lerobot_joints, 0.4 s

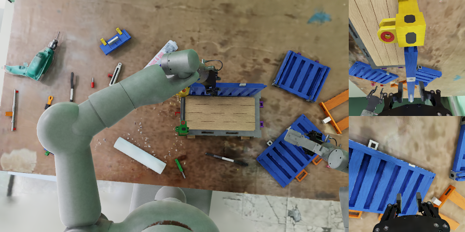R joints 65 94 -74 -105 10 19 62, 377 -451 99, 29 6 -96, 94 -18 27, 28. L joints -109 11 110 -64 106 -42 49, 504 -73 226, 6 -49 -87, 99 14 -1, 30. Camera 265 32 1150, 12 2 -99, 16 -99 0
{"right_j1.pos": 64.9, "right_j2.pos": 94.0, "right_j3.pos": -74.3, "right_j4.pos": -104.6, "right_j5.pos": 9.9, "right_j6.pos": 18.8, "right_j7.pos": 61.9, "right_grip.pos": 40, "left_j1.pos": -109.4, "left_j2.pos": 10.6, "left_j3.pos": 109.8, "left_j4.pos": -64.4, "left_j5.pos": 106.4, "left_j6.pos": -42.1, "left_j7.pos": 49.1, "left_grip.pos": 43}

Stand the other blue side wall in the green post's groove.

{"right_j1.pos": 64.7, "right_j2.pos": 93.6, "right_j3.pos": -74.3, "right_j4.pos": -102.9, "right_j5.pos": 11.8, "right_j6.pos": 32.5, "right_j7.pos": 68.2, "right_grip.pos": 38, "left_j1.pos": -109.5, "left_j2.pos": 10.6, "left_j3.pos": 109.8, "left_j4.pos": -64.4, "left_j5.pos": 106.4, "left_j6.pos": -42.1, "left_j7.pos": 49.1, "left_grip.pos": 45}
